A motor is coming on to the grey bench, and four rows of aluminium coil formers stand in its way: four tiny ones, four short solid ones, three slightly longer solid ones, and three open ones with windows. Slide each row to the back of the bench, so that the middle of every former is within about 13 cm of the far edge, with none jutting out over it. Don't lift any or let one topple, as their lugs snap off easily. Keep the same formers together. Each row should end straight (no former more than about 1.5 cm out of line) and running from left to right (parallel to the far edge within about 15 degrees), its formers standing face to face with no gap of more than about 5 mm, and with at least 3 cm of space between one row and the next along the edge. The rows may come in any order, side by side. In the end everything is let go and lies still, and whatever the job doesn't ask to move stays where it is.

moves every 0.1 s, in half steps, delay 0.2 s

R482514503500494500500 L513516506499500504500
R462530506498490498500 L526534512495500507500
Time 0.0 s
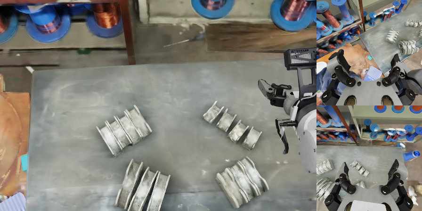C570 R569703339493559581600501508121e615712240 L399696302540555573588499452121e374714198

R434552508495484497500 L547558517492500511500
R417564510495478497500e490504512 L558572524490498516500
R406574510495476497500e486504514 L568580522490500516500e486462498
R413574511495476493500 L568582522488500516500e483452507
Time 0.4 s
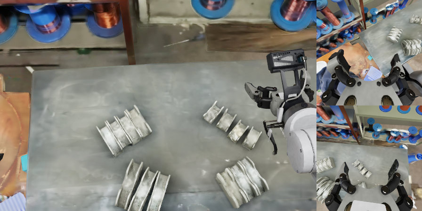C570 R560709341487560579599500517121e612714242 L405704306535560572589504454121e374712198

R404574510495474495500 L566586521487500518500
R402576510495476497500 L568582522488500516500
R402578508495476495500 L568582522488500516500
R400578509495474495500 L568582520488500518500
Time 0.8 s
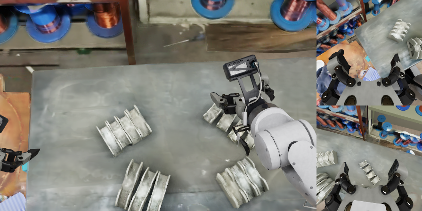C570 R541724343476562575594497534121e607716246 L418720311526568568589510456121e370703201

R400574509497476494500 L565582519488500518500
R402574508497476494500 L565582519488500518500
R404572506495476497500 L559580518486498516500
R410568507497478496500 L555576518488498518500
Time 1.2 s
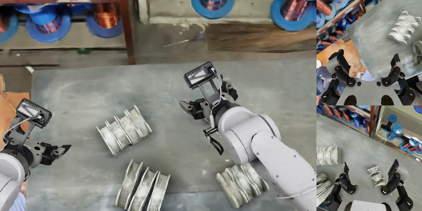C570 R522738345466565568587493550121e598721251 L431735317517574564589517457121e369686217

R430552506497484496500 L541560514492498515500
R446540502497488496500 L534546509493500509500
R472520504500494498500 L517522508
R490506501 L507508503
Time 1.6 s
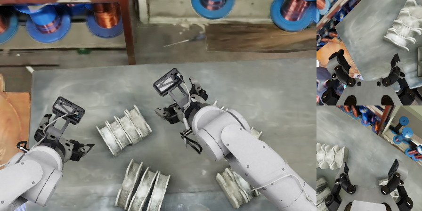C570 R506750347459567562579492561121e589724255 L441748320508580560588523458121e376669237

hold
hold
hold
hold
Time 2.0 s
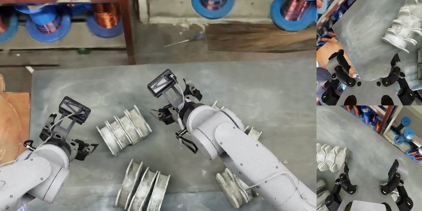C570 R504752347458567561577492563121e587724256 L443750321507581559587523457121e378668242

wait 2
R496520501500494498500 L503520504498502502500
R492540501501490496500 L505542505
R489560496499492494500 L509560505498502500500
R482566490499492494500 L513566506
R480544487 L515546508
R482524487 L517522508498502502500
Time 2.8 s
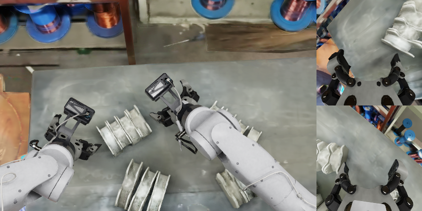C570 R502759347456568559573489567121e586726255 L444758323508580559587523456121e381669246

R484508490 L516506510
R484506490 L513504508
R486504490 L511502508
R486504488 L513502508
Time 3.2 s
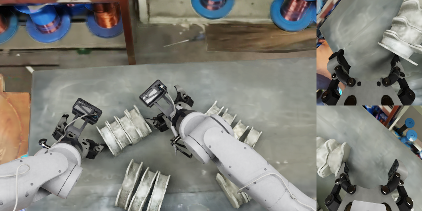C570 R499764345456568559572488568121e584727255 L447763324508581558586524456121e384670252

R485504492 L512498514
R481504497 L509494521
R481502509 L506490540504506499500
R482500517500496498500 L504490554506508501500
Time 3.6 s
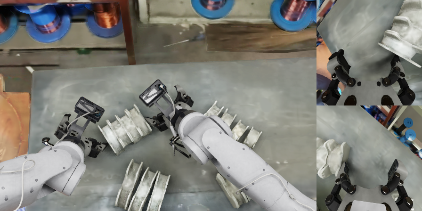C570 R499764346458568560574487566120e583727255 L448764325506582557587524456121e386670254

R482496527499496496500 L502486568506506501500
R481496533499494496500 L505486574506506501500
R479494535500494498500 L505486578508506501500
R479494535502496498500 L507488576508508501500
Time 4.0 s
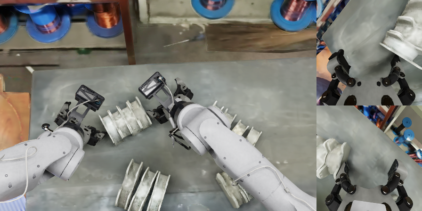C570 R500765352460570560573485566119e580725258 L447764335507581558585525453121e389670257

R479494535501496496500 L509488575506508501500
R477494536 L511486575506508501500
R477492538502496498500 L513486575506508501500
R479492537502498498500 L515488573506508501500
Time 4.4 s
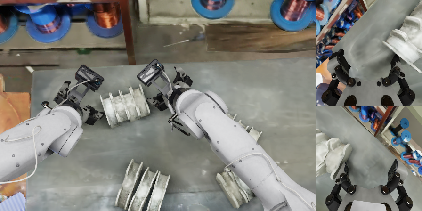C570 R500764362463571560572482567119e573721262 L446764350508580560583529451120e395671262

R479492535502498498500 L516488568506508501500
R479490533502498498500 L518490564506508501500
R477490524 L518490550504508499500
R478492517500496500500 L518492538504506499500
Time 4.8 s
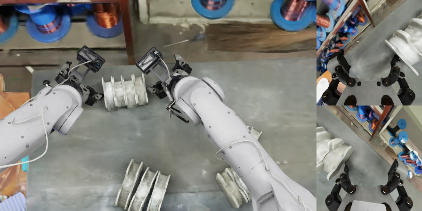C570 R501764370465572561572479566119e565716265 L445763364508578562580532449120e401673268

R485492506 L511494521
R492492501 L507496505e508490503
R504494497 L496496499e502486498
R514494498 L484496498
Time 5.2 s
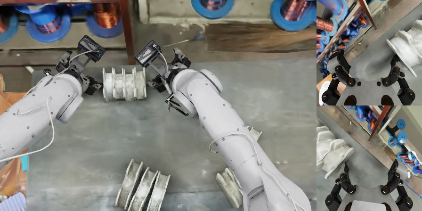C570 R500764374466572560571478566119e560713266 L445762370508577564579534449120e405674270

R512498500 L486498498
R508502501 L490500498
hold
hold
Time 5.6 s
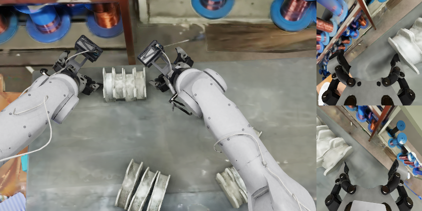C570 R502763374465571560571478567120e562713266 L444761370510577564579533448120e404673270

L496500501
L496500501
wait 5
R501482492 L500480500
R500462484500498498500 L500458500
R502434473502494498500 L503432492498502498500
R503414467502492498500 L506420483
R505408453502490498500 L512442456493504497500
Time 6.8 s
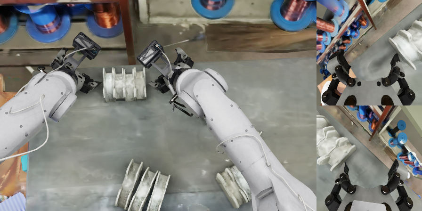C570 R502758371464572559570478569120e566713266 L443756370510577563578533447120e403670268

R506410443502488498500 L519474426489506496500
R507440424501486496500 L519498410487508496500
R511464411501484496500 L515504411488508498500
R510490402501480496500 L515506413486508498500
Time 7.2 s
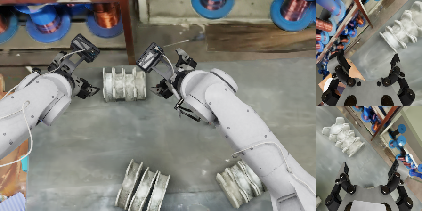C570 R502742360461573556564477574120e576711265 L445747359513580558577528443120e397664262

R511498399501480494500 L516504415486508498500
R509502398499482494500 L516504415486508498500
R507498398499482496500 L517506413486508498500
R509500398501482496500 L519506412486508498500
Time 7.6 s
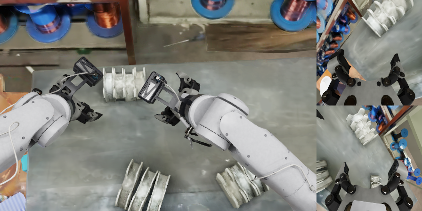C570 R503739340456575550552475582120e589714260 L448748341517586549574521436120e390662255

R509500398501482494500 L517506413488508498500
R507510398501480494500e550492468 L515504413488508498500e471512468
R505516400501480496500e550490466 L515504413486508500500
R509528400501482494500 L520502414486510500500
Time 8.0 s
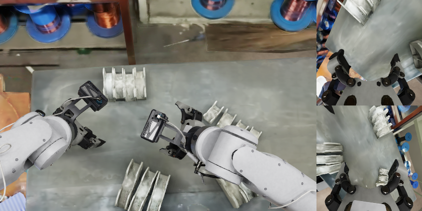C570 R504739318452576544539473588120e599715253 L451750323521590539570514430120e385662249

R507534400501482494500 L520502414486510498500
R506534402501484494500 L516506417488508500500
R507528408501484496500 L515506421488508500500
R503516427499488496500 L513504437490508499500
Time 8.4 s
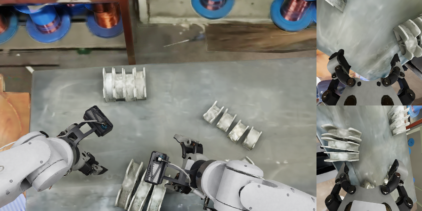C570 R505744298450577539526471592120e607715246 L454751306523593528566507425120e381663243

R504510445499490496500e520486485 L509502454492506499500
R502504471e513484494 L506500475
R503502493 L503500492
hold
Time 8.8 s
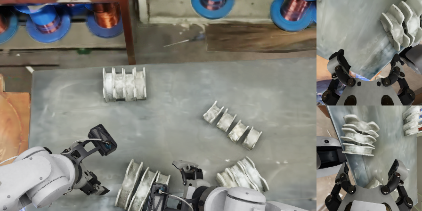C570 R505747285448578534518471594120e612715242 L456751295524595521562502422120e379664240

hold
hold
R498522502500508500500 L504522497
R497544505498514498500 L508544497500502502500
R484550500495508497500 L515550492
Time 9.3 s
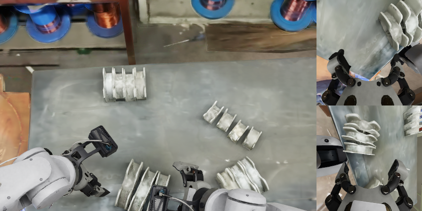C570 R506747285449578535519470594120e612714242 L456752294524595521562501422120e379664241

R476542504 L523542489
R473524506 L525526488
R473512506 L525512488
R477504505 L523502491
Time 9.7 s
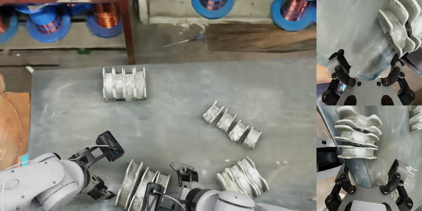C570 R503755286452580537523471593120e609718244 L459760293524595521562502421120e382664246

R482502505e487490518 L519502493
R485502506e490486518 L517502493
R487500506 L517502493
R481498509502502500500 L508502497
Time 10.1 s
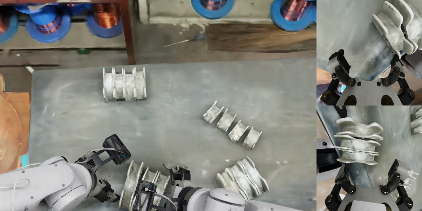C570 R499757287452580536523471593121e605718247 L463761292523595521562502421120e384664249

R473496512504502501500 L500500500
R459490522508502503500 L483500507
R500500500500500500500 L500500500500500500500
R500500500500500500500 L500500500
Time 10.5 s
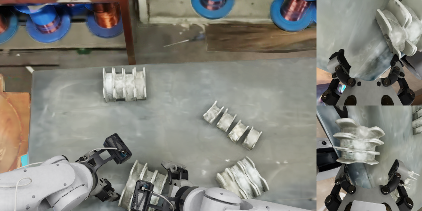C570 R498758288454581537523471593122e604717249 L462761293523595521562503421119e385664250

R505500505 L503500495
R495498507
hold
hold
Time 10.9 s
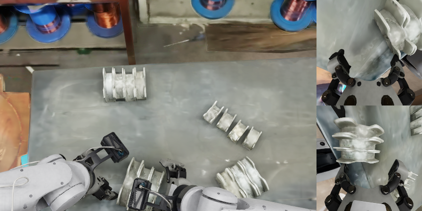C570 R497758289455581538524470592122e602718250 L461761293523595521562503421119e384664249

R498498502498500498500 L502500500500502500500
R500498500493500497500 L502500500500504500500
R500496500492500497500
R500498502492502497500 L502500502502504500500
R496498503494502499500e494478515 L504500499
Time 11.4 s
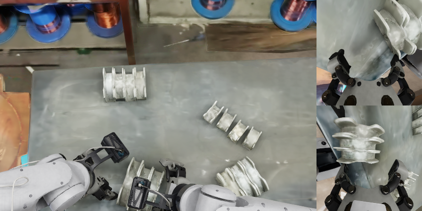C570 R497758289456582536524473593122e601717251 L461761293523595521561503421119e384664249

R494498503e496474515 L506498499
R493496505 L510498497
R489498506 L513498494
R483496509502500500500 L508498497
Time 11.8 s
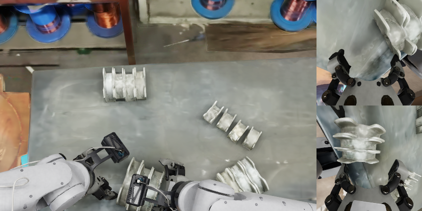C570 R497758289457584533524476594122e601714253 L461761294523595522561504420119e384664249

R477494511 L502498500
R465490521506502501500e468480529 L487498506
R456486531510504501500e459474534 L473498510
R500500500500500500500 L500500500500500500500
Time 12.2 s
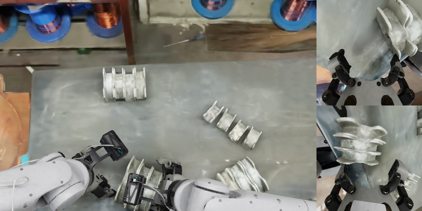C570 R495758290458585533523475594122e598713254 L460761295522595522561505421118e384664249

R500500500500500500500 L500500500500500500500
R514504496 L507500491498506498500
hold
R504500497
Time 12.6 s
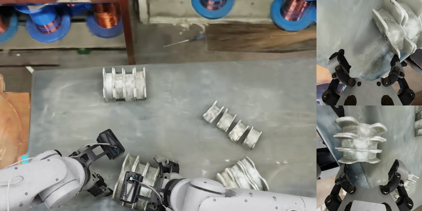C570 R494758291459585534525474593122e597711256 L458761296523595522560504420119e383664247

Re499510496
Re499510496
R501502496
hold
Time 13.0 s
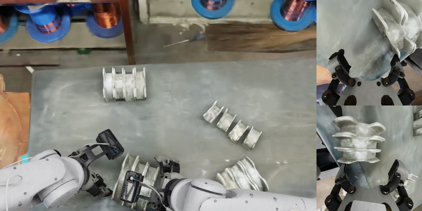C570 R494758291459584535525474593122e597711256 L458761296523595521560503420119e383664247

hold
hold
hold
hold
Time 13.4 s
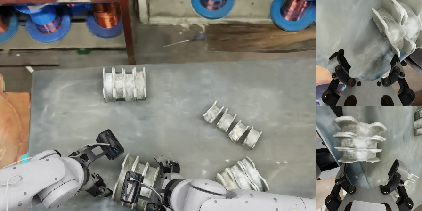C570 R494758291459584535525474593122e597712256 L458761295523595521560503420119e383664247

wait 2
R496498501 L504498499
R494496501 L508498499
R492494503 L508498499
R491494505 L506498499
R483492511504502499500e488476516 L496498503
R478490513506502501500e483472521 L491498505
